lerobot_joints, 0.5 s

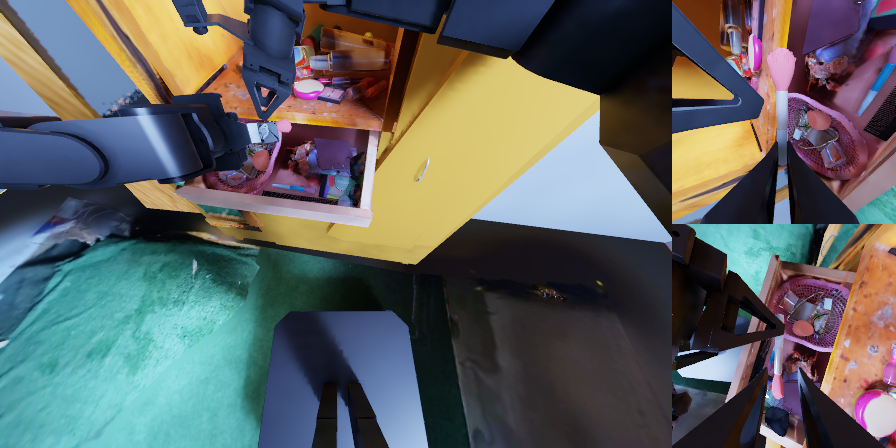R joints -94 3 88 -71 -91 30 67, 562 152 63, 1 42 -91, 99 14 7, 34. L joints 98 -57 -118 131 19 12 -63, 545 205 30, 88 -7 -47, -48 -6 -88, 9. Torso joints 100. Base. Camera 217 26 247, 50 0 -87, 0 -100 0
{"right_j1.pos": -94.5, "right_j2.pos": 2.8, "right_j3.pos": 88.1, "right_j4.pos": -70.9, "right_j5.pos": -90.8, "right_j6.pos": 30.0, "right_j7.pos": 67.0, "right_grip.pos": 34, "left_j1.pos": 98.2, "left_j2.pos": -57.5, "left_j3.pos": -117.6, "left_j4.pos": 130.7, "left_j5.pos": 18.7, "left_j6.pos": 12.2, "left_j7.pos": -62.9, "left_grip.pos": 9, "t1.pos": 100.0, "forward.pos": 0.0, "left.pos": 0.0, "turn_left.pos": 0.0}

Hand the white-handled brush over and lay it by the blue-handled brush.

{"right_j1.pos": -93.1, "right_j2.pos": 2.0, "right_j3.pos": 88.7, "right_j4.pos": -70.9, "right_j5.pos": -89.0, "right_j6.pos": 29.4, "right_j7.pos": 65.8, "right_grip.pos": 34, "left_j1.pos": 98.2, "left_j2.pos": -57.5, "left_j3.pos": -117.4, "left_j4.pos": 130.7, "left_j5.pos": 18.7, "left_j6.pos": 12.1, "left_j7.pos": -62.9, "left_grip.pos": 0, "t1.pos": 100.0, "forward.pos": 0.0, "left.pos": 0.0, "turn_left.pos": 0.0}
